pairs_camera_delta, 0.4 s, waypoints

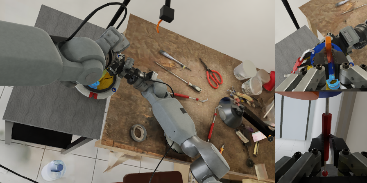R -154 -149 876, -76 -50 -42, 37 -86 36, 12. L -76 -122 809, 11 -18 98, 66 75 6, 6. Camera 926, 44 -32 -84

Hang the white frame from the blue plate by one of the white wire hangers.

R: position x=-4 y=+6 z=-7 rotation rx=-0.3 ry=-0.4 rz=+0.1 grip=-12 | L: position x=+0 y=+0 z=+0 rotation rx=+0.0 ry=+0.0 rz=-0.1 grip=-6
